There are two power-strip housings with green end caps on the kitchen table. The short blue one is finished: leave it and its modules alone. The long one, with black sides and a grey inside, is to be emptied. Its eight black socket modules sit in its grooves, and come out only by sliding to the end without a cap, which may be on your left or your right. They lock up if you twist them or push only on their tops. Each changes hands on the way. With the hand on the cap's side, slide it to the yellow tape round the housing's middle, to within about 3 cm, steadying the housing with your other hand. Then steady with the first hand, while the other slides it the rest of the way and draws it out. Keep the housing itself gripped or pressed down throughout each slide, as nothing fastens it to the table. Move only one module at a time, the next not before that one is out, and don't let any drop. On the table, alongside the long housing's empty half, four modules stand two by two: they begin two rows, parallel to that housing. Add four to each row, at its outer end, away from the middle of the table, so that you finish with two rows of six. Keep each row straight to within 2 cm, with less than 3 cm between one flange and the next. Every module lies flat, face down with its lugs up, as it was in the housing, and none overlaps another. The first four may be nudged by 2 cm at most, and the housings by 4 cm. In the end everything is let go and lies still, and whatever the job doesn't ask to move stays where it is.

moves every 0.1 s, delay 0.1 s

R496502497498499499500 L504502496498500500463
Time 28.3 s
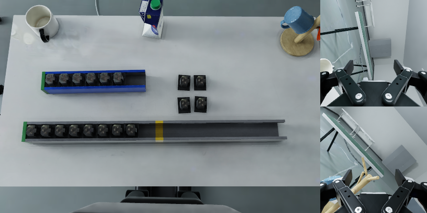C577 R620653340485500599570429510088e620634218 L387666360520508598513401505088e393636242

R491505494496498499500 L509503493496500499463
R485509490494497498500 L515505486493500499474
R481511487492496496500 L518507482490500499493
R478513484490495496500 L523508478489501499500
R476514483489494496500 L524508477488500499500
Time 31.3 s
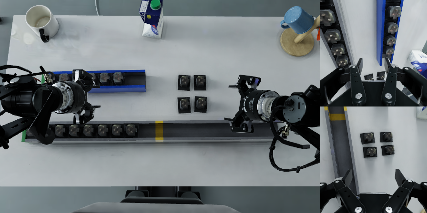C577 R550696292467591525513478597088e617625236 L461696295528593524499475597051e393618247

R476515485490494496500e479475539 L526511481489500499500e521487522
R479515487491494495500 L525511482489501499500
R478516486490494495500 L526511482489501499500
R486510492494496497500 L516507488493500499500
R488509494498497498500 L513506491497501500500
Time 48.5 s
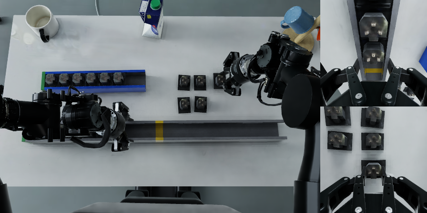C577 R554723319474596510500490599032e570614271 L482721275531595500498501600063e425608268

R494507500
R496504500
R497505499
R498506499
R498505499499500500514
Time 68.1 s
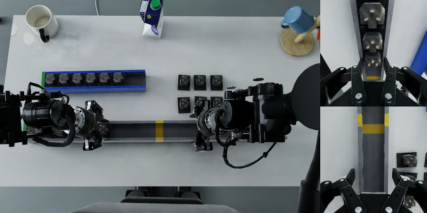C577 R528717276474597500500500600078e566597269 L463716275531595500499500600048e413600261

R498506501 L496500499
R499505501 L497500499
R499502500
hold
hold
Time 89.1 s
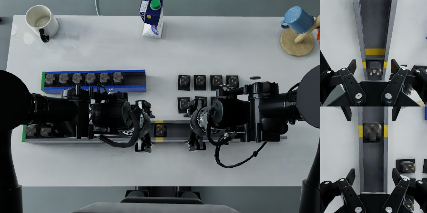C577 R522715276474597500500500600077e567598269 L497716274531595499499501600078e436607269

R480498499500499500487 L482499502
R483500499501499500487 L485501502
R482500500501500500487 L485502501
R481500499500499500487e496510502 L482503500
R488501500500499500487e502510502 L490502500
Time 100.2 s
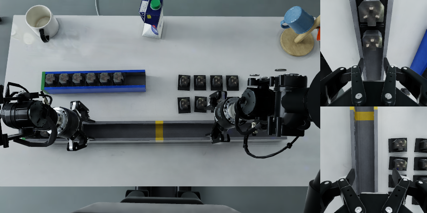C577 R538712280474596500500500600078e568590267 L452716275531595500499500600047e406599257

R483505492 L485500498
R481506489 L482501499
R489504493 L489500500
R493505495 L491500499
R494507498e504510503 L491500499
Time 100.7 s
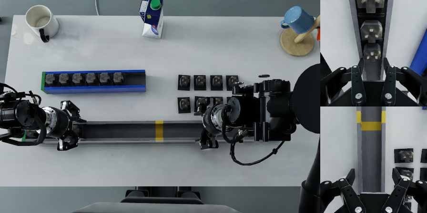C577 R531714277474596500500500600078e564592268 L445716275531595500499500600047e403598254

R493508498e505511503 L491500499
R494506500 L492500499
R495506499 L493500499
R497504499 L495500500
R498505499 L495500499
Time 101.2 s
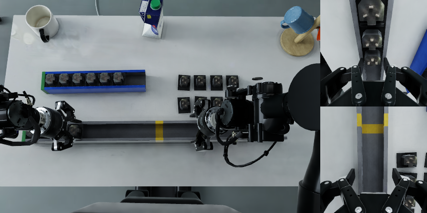C577 R528717276474596499500500600078e565596269 L442716275531595500499500600047e401598253

R498506501e506509502 L494501499
R498505500e508508502 L495501499
R499502501 L497500498
L499500497
L500500498
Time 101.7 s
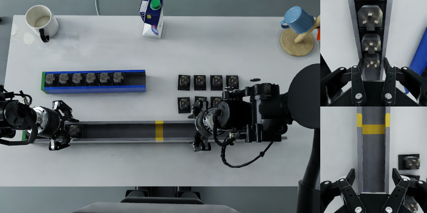C577 R528720276474596499500501600078e566599270 L440716275531595501499500600047e400598252

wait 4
R500500500500500500494 L500500499500500500494
R500500500500500500494 L500500499500500500494
R500500500500500500487 L500500500500499500487
R500500500500500500487 L501500501500499500487
R500500500500500500487 L504500501500500500487
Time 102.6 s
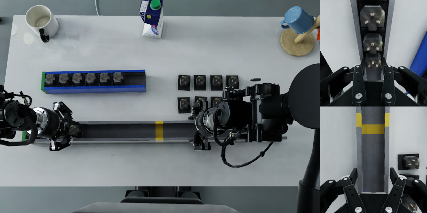C577 R528719276474596499500501600066e566599270 L440716274531595500499501600036e400598252

R500500500500500500490 L508500500500500500491
R500500500501500500491e507502500 L515500500500500500494
R500500500501500500494e507502500 L521500500500500500494
R500500501500500500494 L528500500500501500504
R500500500500500500504 L533500500
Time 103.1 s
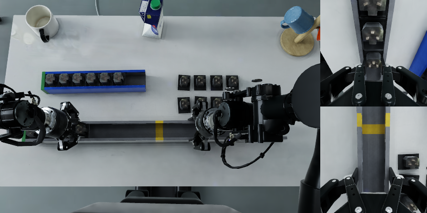C577 R528719276474596500500500600062e568600270 L448716275531595500498500600033e404599255

L535500499
L534500499
L533500499
L534501499
L534501498e515510510
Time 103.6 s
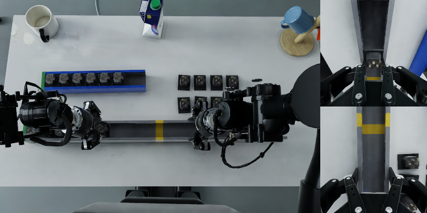C577 R528719276474596500500500600062e568600270 L463716275531595500498500600033e412600261

L534501498e515510510
L533501499
Re507503500 L533501499
Re507503500 L533501499
L534501499
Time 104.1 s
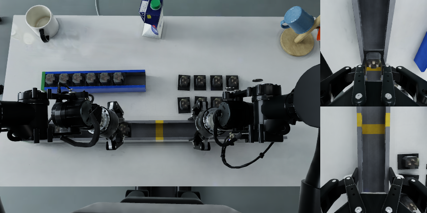C577 R528719276474596500500500600062e568600270 L479716275531595500499500600033e421605266

L534501500
L533501499
L533501499
L534501499
L530500499
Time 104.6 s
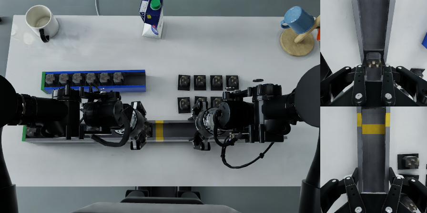C577 R528719276474596500500500600062e569600270 L496716275531595500499500600033e433608269

L526500499
L518501499
L512501499e514498500
L506501499500499500514e510495500
L502500500501500500514
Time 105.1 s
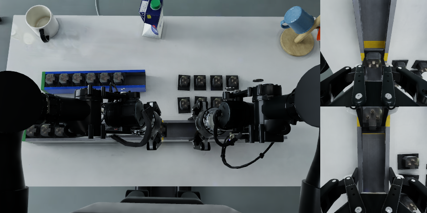C577 R528719276474596500500500600062e569600270 L506716275531595500499501600034e441610270

R500500500500500500516 L499500500500500500540
R500500500500500500516 L497500500500500500535
R498495500500500500512 L493499500500500500522
R496490500 L489499500500500500506
R488487500 L482500500
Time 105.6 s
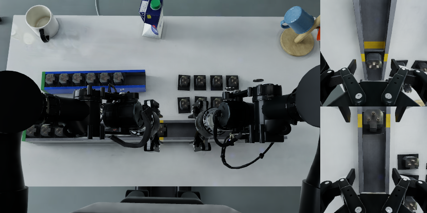C577 R527718276474596500500500600078e569600270 L504716275531595500499500600078e440608270

R482487500 L477500500
R474491500500500500494e493501501 L473501500
R471496500500500500494e491507502 L471501500
R481498499500500500487 L482501500
R484500499500499500487 L485502500
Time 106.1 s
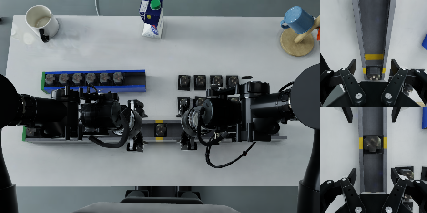C577 R517714276474597500501500600071e566599270 L492716275531595500499500600078e432606269

R482500501500499500487 L484503499
R480500500500500500487 L481504499
R488500499499500500487e502509502 L489503499
R491500499500500500491e505510502 L492504499
R491500501 L492505498
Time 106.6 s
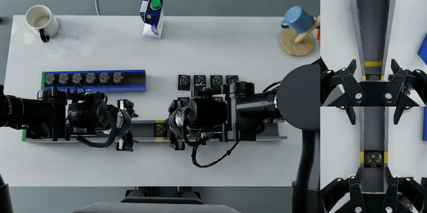C577 R510714276474597500500500600048e562601270 L486717275531595501499500600078e427606268

R491500500 L492505498
R492501500 L493505498
R492501500 L494505498
R495500500 L495504498
R495500499 L497504499
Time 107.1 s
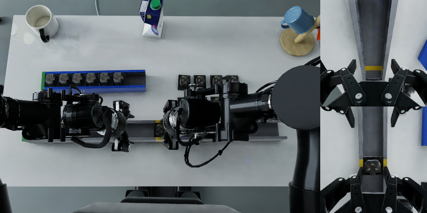C577 R506714276474597500500500600046e560603271 L482719275531595501499500600078e426606268

R494501500e500506501 L498506499
R495501500e501506501 L498505500
R498500500 L499503500
hold
hold
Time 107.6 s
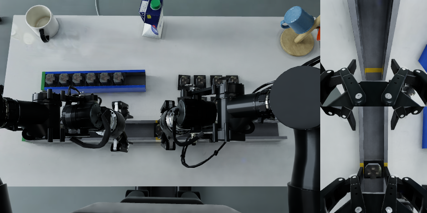C577 R504715276474597500500500600046e560604271 L482721275531595500499500600078e425607268

hold
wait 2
R500500500500500500494 L500500499500500500494
R501500500500500500494 L500500500500500500494
R501500500500500500487 L500500500500500500487
R501500500500500500487 L500500499500500500487
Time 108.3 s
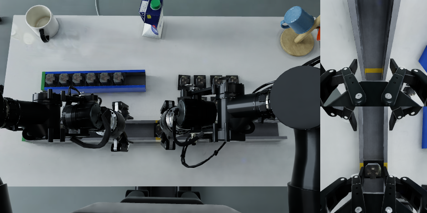C577 R504714276474597500500500600039e560604271 L482721275531595500498500600072e425608268

R504500500500500500487 L500500499500500500487
R508499500500500500490 L500500500500500500490
R516499500500500500494 L500500499499500500491
R522500500500500500494 L500500499499500500494
R529500500499500500494 L500500499500500500494
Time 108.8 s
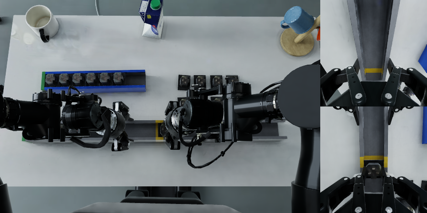C577 R509714276474597500500500600033e564603271 L482721275531595500498500600062e425608268

R534500500499500500504 L500500499500500500504
R536500501
R536500500
R536499500e529496492
R536499500e530497491
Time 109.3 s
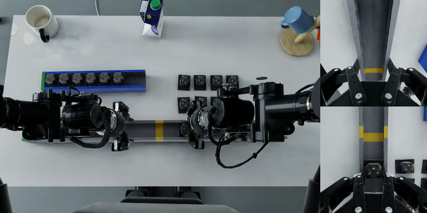C577 R525714276474596500499500600033e576600268 L482721275531595501498500600062e425608268

R535500499
R535500499
R535500499
R535500500
R535500500
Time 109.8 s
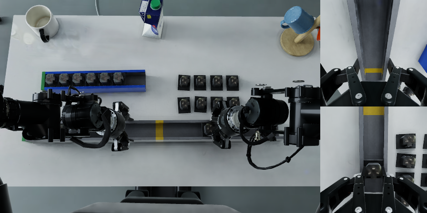C577 R543714276474597500500500600033e588598263 L482721275531595501498500600062e425608268

R535499500
R536499501
R535499501e522499484
R535500501e522500484
R534500500
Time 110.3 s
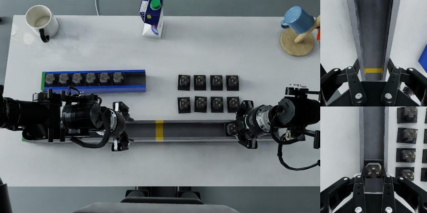C577 R561714276474597500499500600033e598596257 L482721275531595501498500600062e425608268

R536500500
R536500500
R536500500
R535500499
R536500500
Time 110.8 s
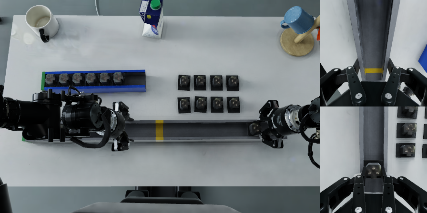C577 R579714277474596500500500600033e606596250 L482721275531595500498500600062e425608268

R536500500
R536500500
R536500500
R537500500
R537501500
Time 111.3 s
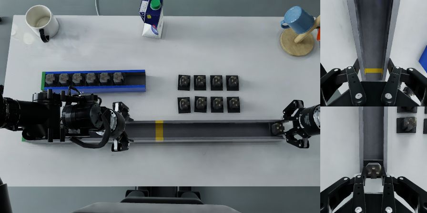C577 R597714277473596500500500600033e610598247 L482721275531595500498500600063e425608268

R532501499
R527500499e498504504
R521499502e495503507
R518499506
R511497513
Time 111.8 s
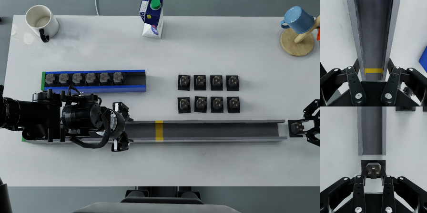C577 R611714278474596500501500600033e610601247 L482721275531595500498500600062e425608268

R506496520
R498496529501499500500
R493497533e478509524
R486499534503499500500e473508527
R487501530503497498500e476507521
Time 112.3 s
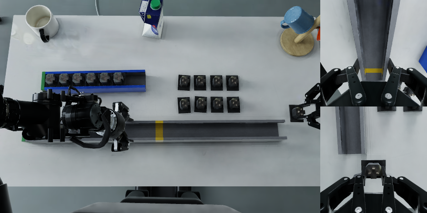C577 R611712290473596502502498600033e604606255 L482721275531595500498500600062e425608268

R482501530504499500500
R481502527503498499500
R479503527503499499500
R477504527504499500500
R475505525503499500500
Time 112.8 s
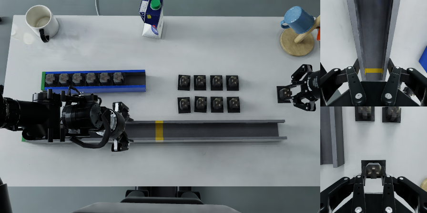C577 R602713306474596508500491600032e595609262 L482721275531595500498500600062e425608268

R474505524503500500500
R471507521503499501500
R470510519
R481507510
R483508506
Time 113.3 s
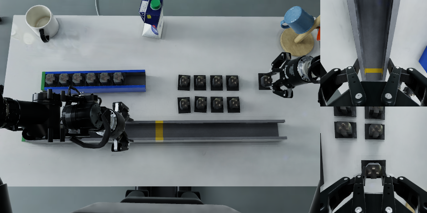C577 R589716317474596513500487599032e588614266 L482721275531595500498500600062e425608268

R484511505
R480511505
R488507503
R491507502
R494509501
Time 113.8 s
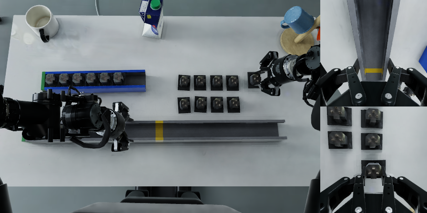C577 R583721319474596513500487599032e584618267 L482721275531595500498500600062e425608268

R493509500
R494507500
R494507501
R496505500
R497505499
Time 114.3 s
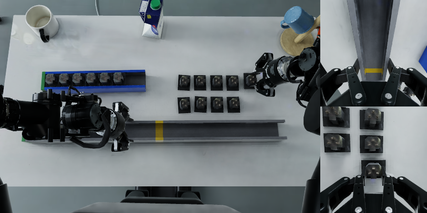C577 R580724319474596513500487599032e583622267 L482721275531595500498500600062e425608268

R498506500
R498505500500500500514
R498502500500500500514
R498501500500500500510
R498501500
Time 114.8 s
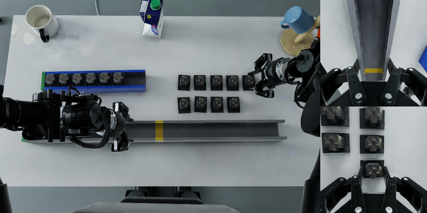C577 R580726319474596513500486599044e583623267 L482721275531595500498500600062e425608268

hold
hold
hold
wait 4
R501494499 L500500500500500500517
R502488498 L500500500500500500517
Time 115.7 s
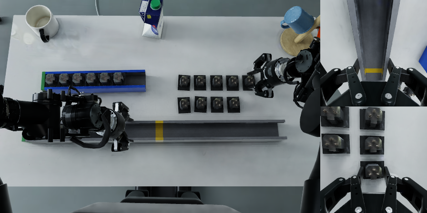C577 R580726319474596513500487599045e583622267 L482721275531595500498500600064e425607268

R504479496501500500533 L495493500500500500512
R502475493501500500533 L491487500
R493476486500500500521 L482488501
R484479482500500500505 L476492501
R478484479498500500500 L473495500500500500494
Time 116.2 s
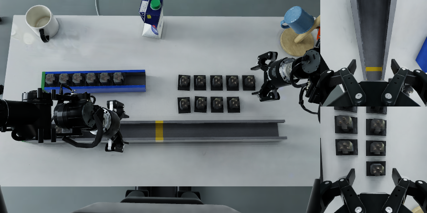C577 R578717314474596513500486599078e583609267 L478717275532595500499500600078e421604266

R476489479 L473497500500500500494
R474493479497500500500 L473499500500499501487
R473495478496500500500 L473499500500499501487
R472496479496500500500 L473499500500499500487
R471496478496499500500 L473499500500499500487
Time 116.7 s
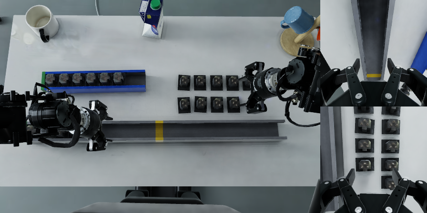C577 R565713303474596508501492600078e578597267 L465716275532595500499500600062e413600262

R471497479497499500500 L473500499500500501487
R472497479497499500500 L473500500500500501491
R473498478497500500500e495493499 L473500500e482500488
R473499478497500500500e496494499 L472500501e481500487
R472499477 L473501500
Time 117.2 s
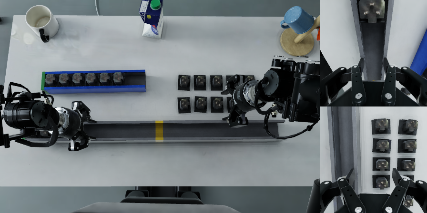C577 R551712292475597502501498600078e573592267 L452715275531595500500500600047e406599257

R472499478499499501500 L472501500
R472501477 L472501500
R473502478 L473501501
R484501486 L483501501
R486502490 L484501500
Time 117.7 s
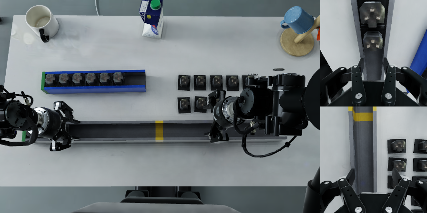C577 R538712281474596500500500600078e568591267 L440716275531595500499500600047e400598252

R484504491 L483501499
R482505489 L482501500
R490504493e502506502 L488501500
R493505496e505508502 L490501499
R493507498 L490501499
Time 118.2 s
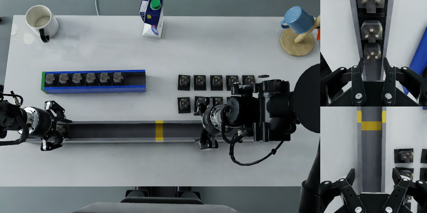C577 R531714277474597500499500600078e565593268 L434716275531595501499500600047e398598249

R493507499 L490501499
R494506499 L491502499
R495505499 L491502498
R497504499 L493501498
R498505500e507508502 L493501498
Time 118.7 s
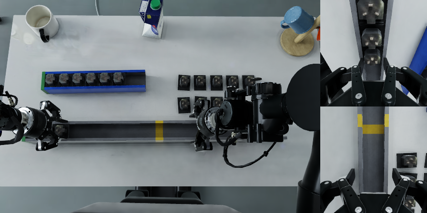C577 R528717276474596500500500600078e564596269 L431716275531595501499500600047e396598248

R498506501e509510502 L493501499
R498504502 L493501499
R500501502 L495502499
L497502498e504498503
L498501498e504498503
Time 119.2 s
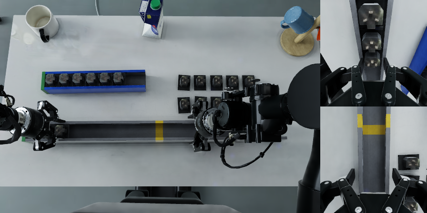C577 R527719276474596500500500600078e566599270 L429716275531595501499500600047e396598248

hold
hold
L499501499
hold
hold
hold
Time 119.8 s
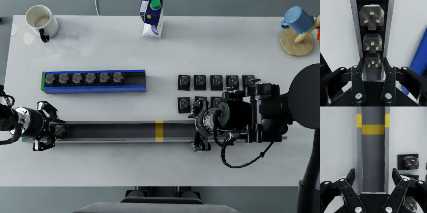C577 R527719276474596500500500600078e566599270 L429716275531595500499500600047e397598248

hold
hold
R500500500500500500494 L500500500500500500494
R500500500500500500494 L500500500500500500494
R500500500500500500487 L500500501500500500487
R499500500500500500487 L501500501500500500487
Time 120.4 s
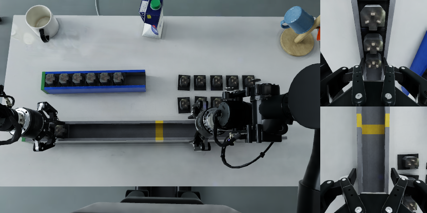C577 R528719276474596500500500600071e566599270 L429716274531595500499500600040e397598249

R499500500500500500487 L504499500500500500487
R500500500500500500490e506503500 L508499499500500500491
R500500500500500500491e507503500 L517499500500500499494
R499500500500500500494 L523499500500500499494
R499500500500500500494 L529500500500501500504
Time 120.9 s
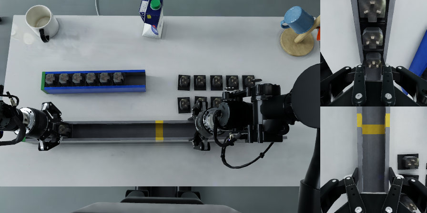C577 R528719276474597500500500600062e567599270 L433716275531595501498500600033e398598250

R500500500500500500504 L534500499
L537499499
L536499499
L536500499
L536500498
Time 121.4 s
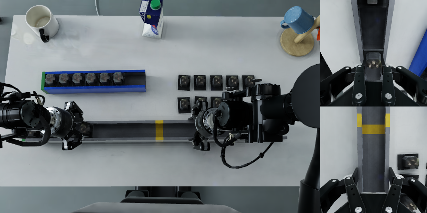C577 R528719276474597500500500600062e568599270 L450716275531595501498500600033e405598256

L536500498
Re506503500 L535500498
Re506503500 L536500498
L536500498
L536500498
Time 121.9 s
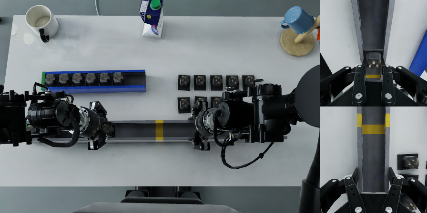C577 R528719276474597500500500600062e569600270 L467716275531595501498500600033e415601263

L536500499
L536500499
L536501499
L536501499e521511507
L535500499e522511506
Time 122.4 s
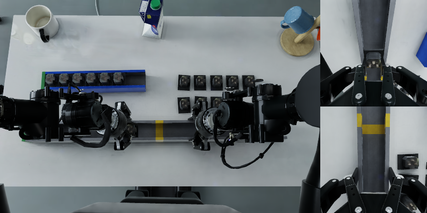C577 R528719276474597500500500600062e569600270 L485716275531595501498500600033e426604267

L535500499
L535500499
L532500499
L528501499
L519500499
